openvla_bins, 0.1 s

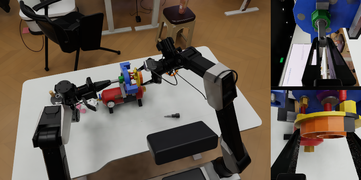R 27 -59 815, -80 35 50, -25 -94 25, 66. L -122 -32 792, 91 -36 22, 2 56 83, 11. Camera 805, 0 -57 -82

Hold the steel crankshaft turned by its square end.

127 128 128 128 128 128 65 128 128 128 128 128 128 0
